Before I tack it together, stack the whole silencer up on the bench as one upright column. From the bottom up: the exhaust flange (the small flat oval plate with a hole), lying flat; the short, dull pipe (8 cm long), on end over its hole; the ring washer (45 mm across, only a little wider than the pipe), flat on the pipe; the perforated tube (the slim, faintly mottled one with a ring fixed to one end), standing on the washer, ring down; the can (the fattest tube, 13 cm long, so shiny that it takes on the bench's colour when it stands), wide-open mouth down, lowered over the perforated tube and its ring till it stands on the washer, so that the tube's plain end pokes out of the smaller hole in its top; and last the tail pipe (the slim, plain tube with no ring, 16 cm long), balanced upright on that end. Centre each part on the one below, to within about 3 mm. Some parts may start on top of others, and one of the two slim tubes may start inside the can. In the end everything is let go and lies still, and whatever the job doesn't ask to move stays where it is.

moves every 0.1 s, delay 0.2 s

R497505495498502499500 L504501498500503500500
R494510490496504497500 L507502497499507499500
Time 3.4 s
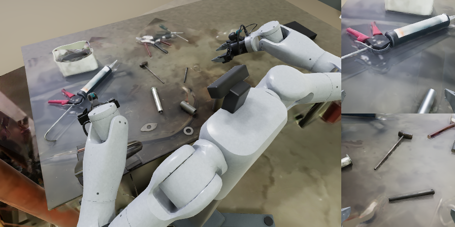C553 R550659462425558531538500592082e647624381 L426660379454558567582499557082e455652263

R485521477490506493500 L515506492498515499500e498461467
R478529469486508490500 L520508488498520499500e499441456
R470533461486506486500 L522512481496524501500
R467534459486505483500 L525514481497526501500
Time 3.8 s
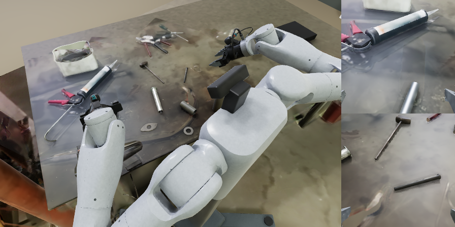C553 R546668455434569530549508587082e645623385 L434661378470559575592496539082e456644255

R464533458487502481495e472481560 L526516481499526500494
R464534457488501478495e459475570 L526516482500526499494e516501484
R467536452490500478495 L526513483503525499494e512499488
R469535448492500479500e439486564 L525513484504525499500
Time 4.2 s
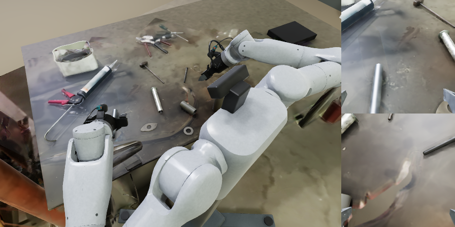C553 R534681441457588521560511579078e636620402 L446665372502559581600498499077e460633244

R477531448496500485500 L524513484505523499500
R484527451500501491500 L522512485505522499500
R492527464501501495500 L516508490504515499500
R494526477501500498500 L509507494502509500500
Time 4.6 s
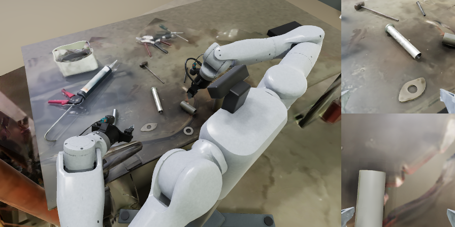C553 R525693423477596517566502575076e618616421 L457668366532551580593500463075e462632241

R498520490 L505504497501504500500
R499515495 L501503498
R499508499
R500503499
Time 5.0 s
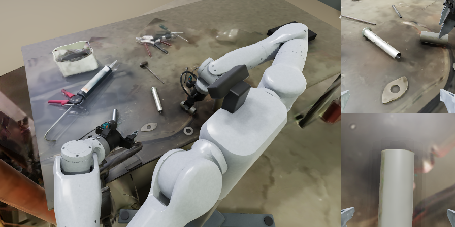C553 R523701417479596518566500575076e610617426 L459670364538550578590500456075e462631242

hold
hold
R499504500503500503500
R498508500507501507500
R499514497507502508500
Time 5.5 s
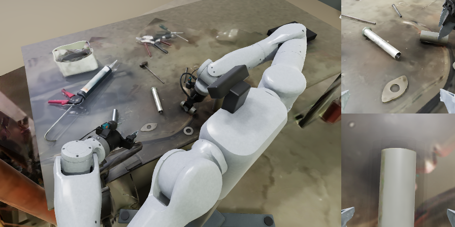C553 R522701418477595521566500575076e610618426 L459670364538550578590500456075e462631241

R499517496506502508500
R500516497503501504479
R501514497499499500479
R498508501499499499460
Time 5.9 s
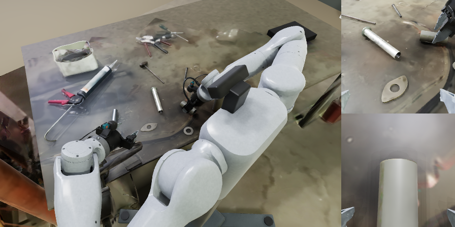C553 R521707418468590530568500573068e611620426 L459670364538550578590500456075e462631241

R499504501500500499465
R500502500500500500478
R500501499500500500489
R501501500500500500489
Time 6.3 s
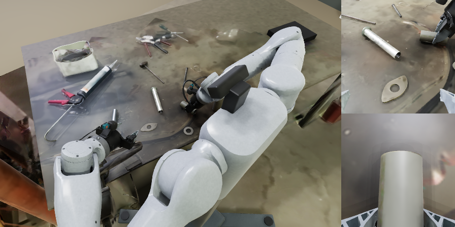C553 R520708419467590530567500574034e609621426 L459670364538550578590500456075e462631241

R501501500500500500489
R501501499
R502501499
R502501500
R501501500
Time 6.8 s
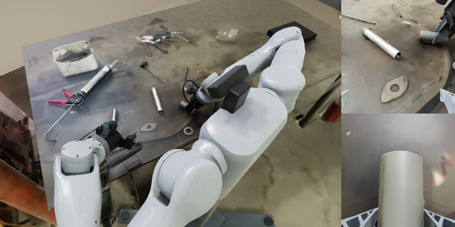C553 R520708419467590530567500574034e610621426 L459670364538550578590500456075e462631241

hold
hold
R501497500
R501492500
R494485502500496500490
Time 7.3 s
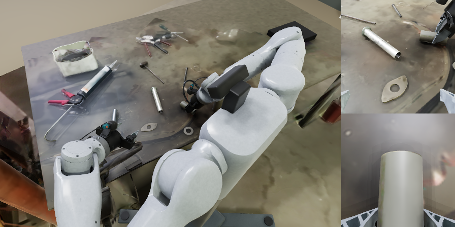C553 R521708418467590530567500574034e610621426 L459670364538550578590500456075e462631241

R484478505501491502490
R474481508504480505490
R468487510507470506490
R474492508510466505490
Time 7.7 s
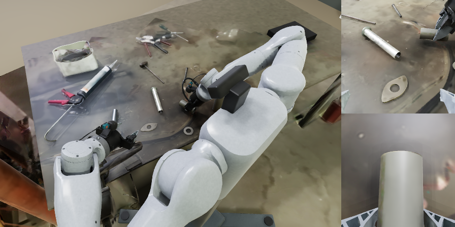C553 R516703418462589524554500584034e611619425 L459670364538550578590500456075e462631241

R479493504513464505490
R485493500515464505490
R487493499517464505490
R488492497519465505490
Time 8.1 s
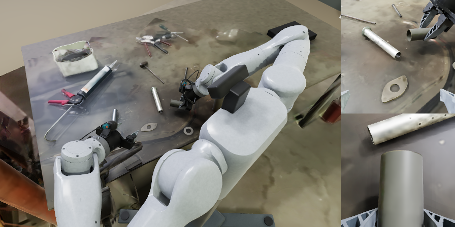C553 R507701418445583514503485599034e613618424 L459670364538550578590500456075e462631241

R488491496521466507490
R488491493523466508490
R489492493524467507490
R487491491526468507490
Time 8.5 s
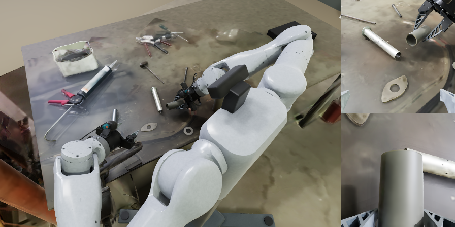C553 R502699416433574506457455578034e615617423 L459670364538550578590500456075e462631241

R486490491527469508490
R485491487528469508490
R485492487530470508490
R484491485532471509490
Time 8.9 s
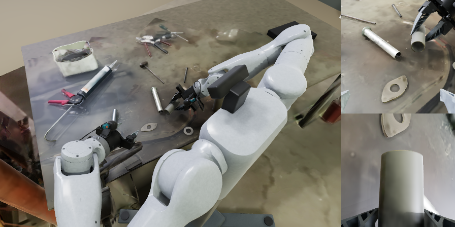C553 R498697412424565501437427528034e613617424 L459670364538550578590500456075e462631241

R483491484532472509490
R481491482533474508490
R479491482535474508490
R476492479536475507490
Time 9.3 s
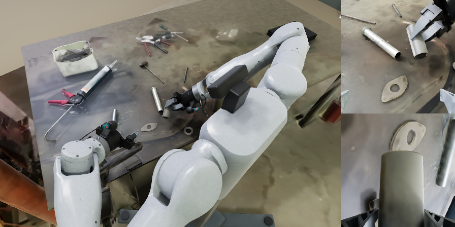C553 R492694407417556499447422466034e607616427 L459670364538550578590500456075e462631241

R475493479537477507490
R472492477538478506490e452495512
R470493476539479505490e445494509
R468495475537481504490
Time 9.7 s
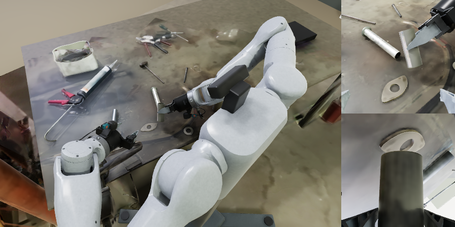C553 R483692400413550500472452417034e591614432 L459670364538550578590500456075e462631241

R469498475535483503490
R477504481524488502490
R486511486513493501490
R494513493505497500490
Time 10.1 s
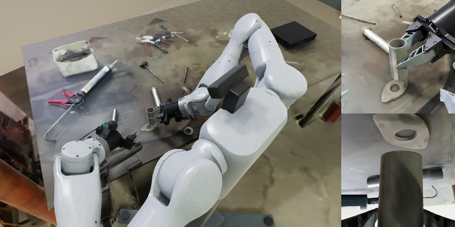C553 R472692393411545504494495400034e572612433 L459670364538550578590500456075e462631241

R497509495
R498503498
R498499499
R498497499
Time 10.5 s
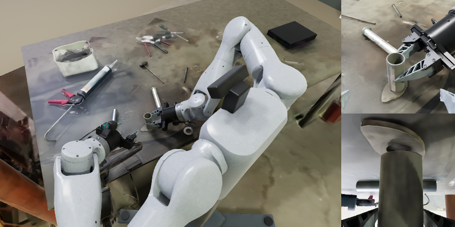C553 R471697392411545504496500400034e565614432 L459670364538550578590500456075e462631241

R497496499
R497496499
R497496499
R498496500
R498497500
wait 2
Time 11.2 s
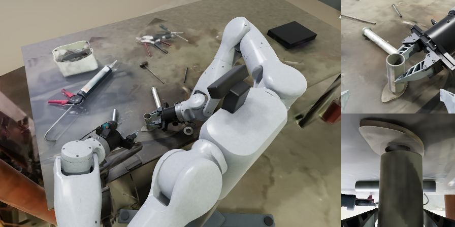C553 R471696391411545503496500400034e565614432 L459670364538550578590500456075e462631241

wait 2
R500501501
R500501502
R500504502
R500506502
R501508501
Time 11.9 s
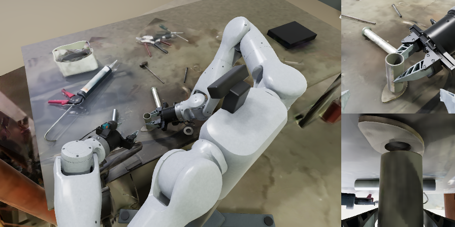C553 R470696392410544503496500400034e565615432 L459670364538550578590500456075e462631241

R501507500
R501505500
R501503500
R501503500
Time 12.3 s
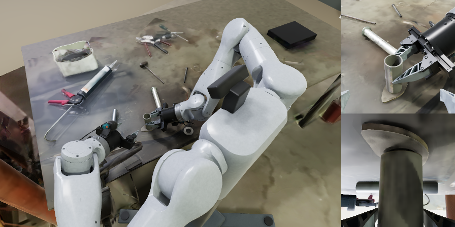C553 R470698392410544503496500400034e565615432 L459670364538550578590500456075e462631241

R501503500
R501502500
hold
hold
R501500500500500500521
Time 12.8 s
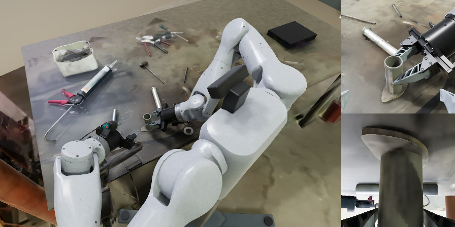C553 R470698392410544503496500400034e564616432 L459670364538550578590500456075e462631241

R501500500500500500521
R505498500500500500515
R509496500
R517491501
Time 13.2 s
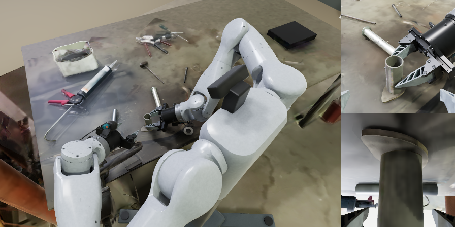C553 R471698392410545503497500400054e566615432 L459670364538550578590500456075e462631241

R524487501499501499500
R524490502490504495500
R519493503482506492500
R513496506475511489507
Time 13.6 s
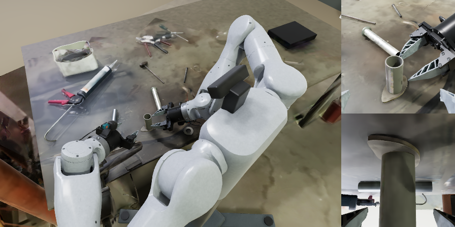C553 R479696391412548501495493400054e573612433 L459670364538550578590500456075e462631241

R509498506470514486507
R509498504468516485507
R510498505469518484500
R513498504471520482506
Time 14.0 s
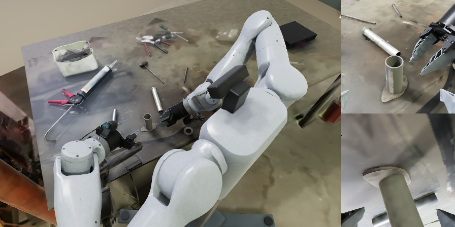C553 R486697391425565492472456415061e585609433 L459670364538550578590500456075e462631241

R515497503473521481500
R517497502475523481506
R519498502477524480500
R523499500478525478506
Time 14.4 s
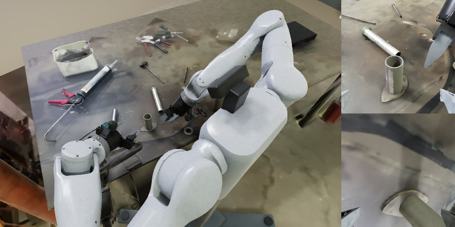C553 R493698391442580482434441453068e591609432 L459670364538550578590500456075e462631241

R526498501479526478500
R529498502482526477506
R532499503484527476505
R534501504487526477507
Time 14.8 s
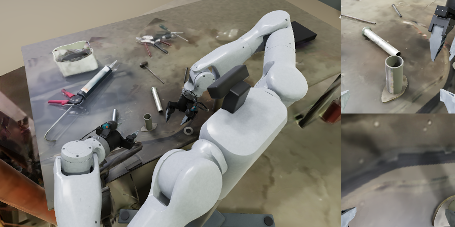C553 R505698390464589473407462500075e595609431 L459670364538550578590500456075e462631241

R537503504488525477505
R527510500492518483500
R516517498495511489500
R508516494497504495500
